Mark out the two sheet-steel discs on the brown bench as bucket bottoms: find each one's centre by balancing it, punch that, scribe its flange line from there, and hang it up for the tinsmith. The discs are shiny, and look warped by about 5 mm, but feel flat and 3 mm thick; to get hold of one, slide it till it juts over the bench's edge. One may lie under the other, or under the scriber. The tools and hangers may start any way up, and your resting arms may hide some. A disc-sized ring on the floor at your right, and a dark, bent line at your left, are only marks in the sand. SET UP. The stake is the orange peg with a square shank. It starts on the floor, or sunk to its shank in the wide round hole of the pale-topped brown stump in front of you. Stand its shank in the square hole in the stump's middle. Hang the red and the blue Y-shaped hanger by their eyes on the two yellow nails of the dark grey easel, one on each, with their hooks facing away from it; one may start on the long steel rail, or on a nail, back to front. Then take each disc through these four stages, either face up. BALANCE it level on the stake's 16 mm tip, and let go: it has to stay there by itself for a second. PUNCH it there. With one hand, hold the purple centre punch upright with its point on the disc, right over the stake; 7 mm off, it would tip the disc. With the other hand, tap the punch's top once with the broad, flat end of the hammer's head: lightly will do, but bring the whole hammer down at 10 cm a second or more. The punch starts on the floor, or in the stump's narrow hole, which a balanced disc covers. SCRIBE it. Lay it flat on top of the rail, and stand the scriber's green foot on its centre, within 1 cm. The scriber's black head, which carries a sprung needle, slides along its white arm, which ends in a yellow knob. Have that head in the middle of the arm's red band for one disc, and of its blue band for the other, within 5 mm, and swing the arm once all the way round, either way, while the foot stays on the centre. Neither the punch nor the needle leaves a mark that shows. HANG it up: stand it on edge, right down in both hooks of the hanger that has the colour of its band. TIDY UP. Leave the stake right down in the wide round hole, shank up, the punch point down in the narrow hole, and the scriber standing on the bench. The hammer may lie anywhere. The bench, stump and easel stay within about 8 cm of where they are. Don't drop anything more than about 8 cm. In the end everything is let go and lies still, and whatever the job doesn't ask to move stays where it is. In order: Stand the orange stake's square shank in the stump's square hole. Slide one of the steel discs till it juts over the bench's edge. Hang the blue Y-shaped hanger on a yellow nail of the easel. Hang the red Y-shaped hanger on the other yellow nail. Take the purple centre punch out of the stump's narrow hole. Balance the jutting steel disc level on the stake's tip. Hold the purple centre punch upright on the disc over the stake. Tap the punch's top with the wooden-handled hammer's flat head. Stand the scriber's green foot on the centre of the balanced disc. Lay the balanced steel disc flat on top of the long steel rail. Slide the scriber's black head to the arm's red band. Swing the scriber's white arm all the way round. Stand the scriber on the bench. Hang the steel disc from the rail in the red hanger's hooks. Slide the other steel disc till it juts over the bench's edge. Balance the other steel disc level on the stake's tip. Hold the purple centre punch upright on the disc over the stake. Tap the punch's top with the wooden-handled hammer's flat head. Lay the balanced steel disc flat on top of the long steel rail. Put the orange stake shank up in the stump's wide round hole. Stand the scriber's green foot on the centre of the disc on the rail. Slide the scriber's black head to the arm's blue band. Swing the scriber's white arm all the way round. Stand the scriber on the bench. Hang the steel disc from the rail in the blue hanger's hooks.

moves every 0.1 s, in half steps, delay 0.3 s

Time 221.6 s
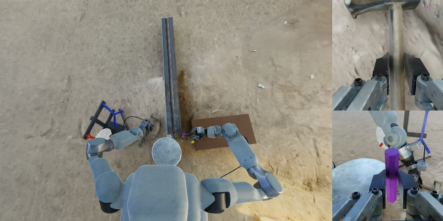C569 R521780316406535499499500600016e620729234 L460870360532582547587494451018e389742282

L500508500
L500512500
L500514496
L500516492
L502516492
L502516494
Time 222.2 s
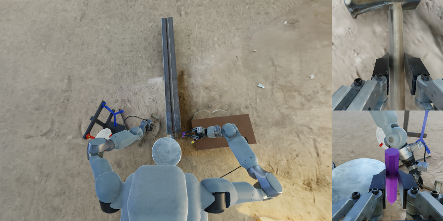C569 R521780316406535499499500600016e620729234 L460871361532582548587495451018e390743282

L502514494
L500514494
L500516492
L502516492
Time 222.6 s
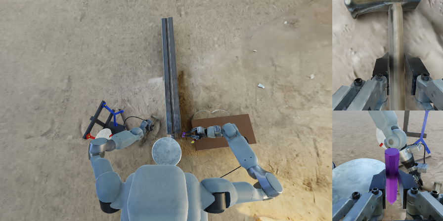C569 R521780316406535499499500600016e620729234 L460873361532582547587495451018e392744282

L500500500
L500500500500500500490
hold
hold
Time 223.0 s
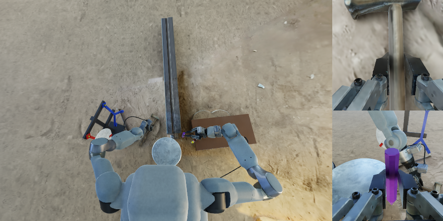C569 R521780316406535499499500600016e620729234 L460874361532582548587495451018e392744282

hold
hold
L500502496500500500531
L500502498500500500531
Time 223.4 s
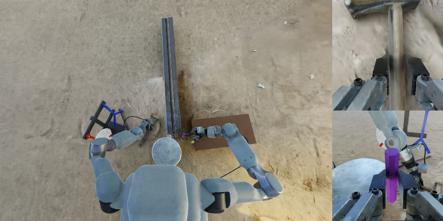C569 R521780316406535499499500600016e620729234 L460873362532581548587495451018e392744283

L498502496498500500526
L498504496498500500509
L498502498
hold
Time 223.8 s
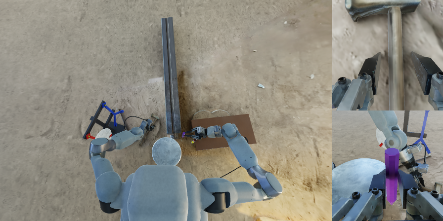C569 R521780316406535499499500600016e620729234 L461873362533581548587495450046e392744282

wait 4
L496490492
L491480487
L484454473
L484432463500500496500
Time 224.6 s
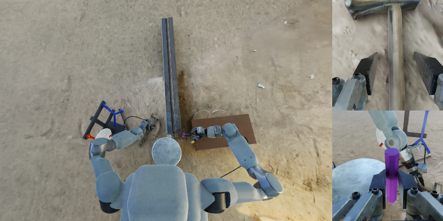C569 R521780316406535499499500600016e620729234 L460873361533581548587494451047e390743282

L494412442493500482500
L506402430488500471500
L513394423484498463500
L517392419481498457500e427450426
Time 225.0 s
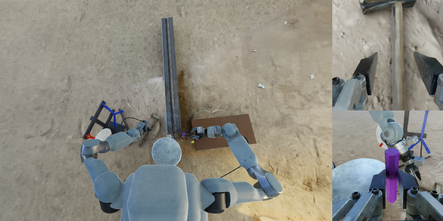C569 R521780316406535499499500600016e620729234 L455862353535581546587490452047e379736276

L519392419481498455483e435454424
L513398415479496455483
L513408413479496457487
L511418413479496457500
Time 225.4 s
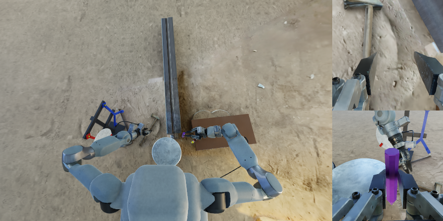C569 R521780316406535499499500600016e620729234 L457841338557573537581459457043e365724265

L511434411479498457500
L509446411479498457500
L507462411477496457500
L504476408477496457500
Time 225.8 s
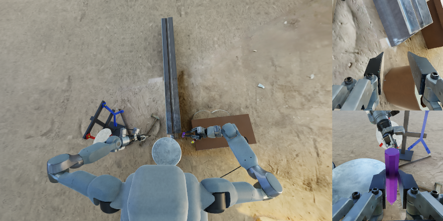C569 R521780316406535499499500600016e620729234 L460823321577556529563430467030e357717253

L500494408477496459500
L498504408475496459500e511540479
L502512410475498459500e517554481
L503512416477496459500
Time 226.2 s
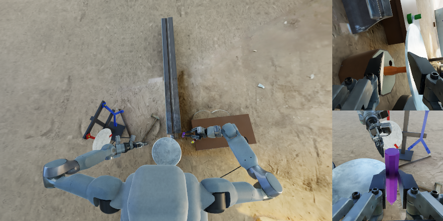C569 R521780316406535499499500600016e620729234 L462814304591532525538409480030e356717248

L502512430482496467500
L500514438484498473500
L499510456489498483500
L500510470491500491500
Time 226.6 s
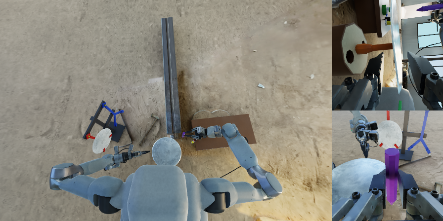C569 R521780316406535499499500600016e620729234 L463814288597508524510401495030e359726245

L499504484
L502504494
L502504496
L504502496
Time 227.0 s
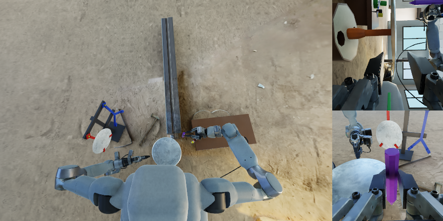C569 R521780316406535499499500600016e620729234 L463815283597501524501400500030e361731245

L504502496
L504500496
L502500496
hold
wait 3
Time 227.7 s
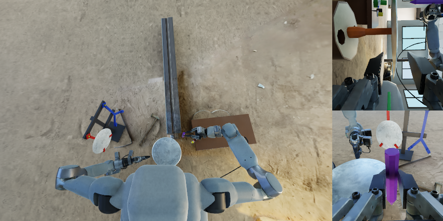C569 R521780316406535499499500600016e620729234 L463815282597501524500400501030e361731245

L506500500
L512500501
L526500504
L537500508
L541498511
L539496516
L533496516
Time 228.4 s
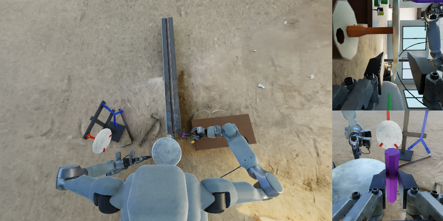C569 R521780316406535499499500600016e620729234 L466816282597501524501400501030e362732245

L527494514
L517496511
L511496511
L507498510502498500470
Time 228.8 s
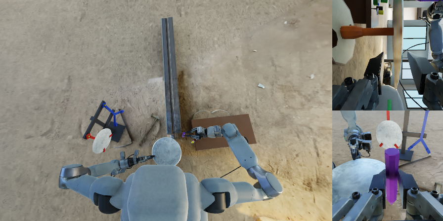C569 R521780316406535499499500600016e620729234 L474816283597501524501400502030e363735246

L502498508502498500470
L500498506502500500481
L500500504
L500500504
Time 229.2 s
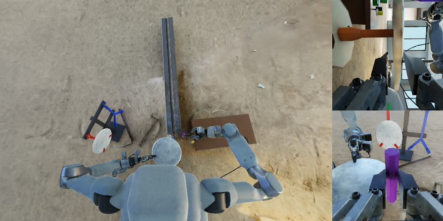C569 R521780316406535499499500600016e620729234 L475815284597501524500400501003e364735246

L500500504
L500500504
L500500504
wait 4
L500486500
L500474500
L500450508500498498498
L507432514
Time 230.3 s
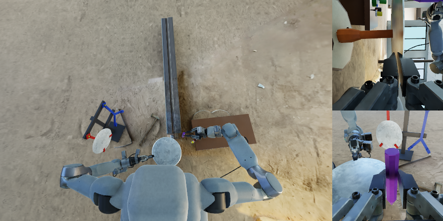C569 R521780316406535499499500600016e620729234 L475815284597501524501400501003e363734246

L516446539502494496498
L526470563504492494498
L536486594504492494498
L539492616504492496498
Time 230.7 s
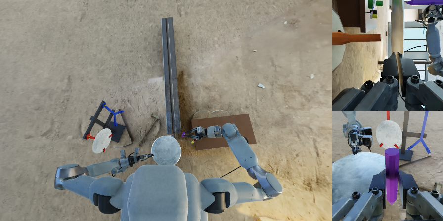C569 R521780316406535499499500600016e620729234 L475808287597502526502400501003e361730246

L538492632504492498498e536544528
Re504490506 L538492632504494496498e542548529
Re506488506 L534504624504492496498
L531524612504492498498
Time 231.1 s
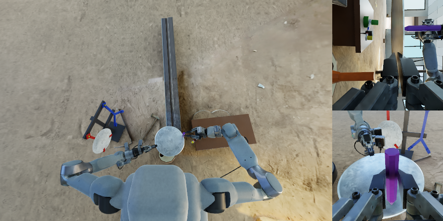C569 R521780316406535499499500600016e620729234 L483807309595499531499400500003e367737252

R492510493 L521562587502492498498
R485522485500502502490 L514590567502492496498
R470550464500504502490 L507610542500494500498
R459574448498506500490 L500614530500494502498e605570514
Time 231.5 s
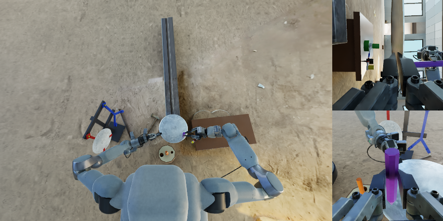C569 R521781316406535499499500600016e620728234 L490811331593496536496400498003e379748259

R448586435496506500490 L495590514e586552505
R446586433498506500490 L491564509
R446586431498506500490 L490536505
R446586431498506500490 L496522500
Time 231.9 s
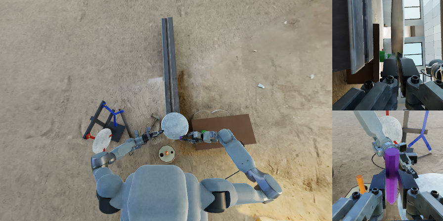C569 R515791310406535503503499600016e619731231 L493829336593495537496400497003e394758263

R456578445 L500508498
R467570458496504502490
R487554481 L500496498
R497542488 L502494498
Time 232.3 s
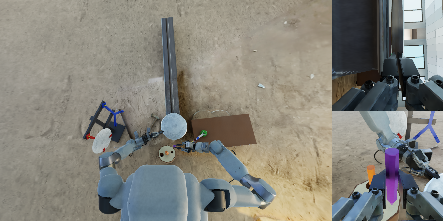C569 R504810296407535507507499600016e615737225 L491837337592496539497400497003e403763264

R502526498 L504494498
R502516500 L502496500
R500508500 L502496500
R502504498
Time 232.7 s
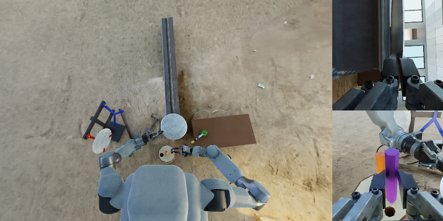C569 R502818294407535508509500600016e612742223 L491837337592496539497400497003e403763264

hold
hold
hold
L500504500
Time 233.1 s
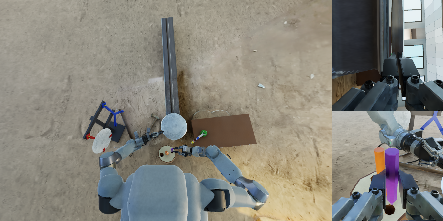C569 R502819294407535508509500600016e611743223 L491836337592495539496400497003e404763264

L500510500
L500514500
L498516500
L496516500
L498518500
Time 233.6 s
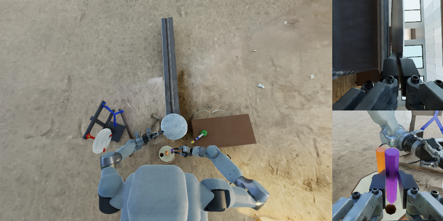C569 R502819294407535508508500600016e611743223 L492837337592495539496400497003e406764265

L498520500
L500500500500500500498
L500500500
hold
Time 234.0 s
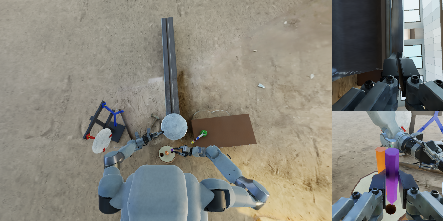C569 R502819294407535508509500600016e611742223 L492838337592494539495400496003e409765265

hold
hold
hold
R500504500
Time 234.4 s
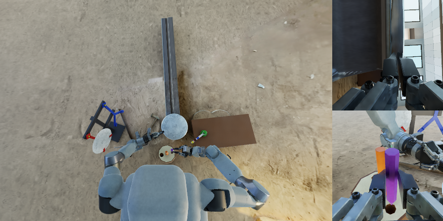C569 R502819294407535508509500600016e611743223 L492838337592494539495400496003e410765266

R500510498
R502514496
R502514496
R500510498
R498508498
R498506498
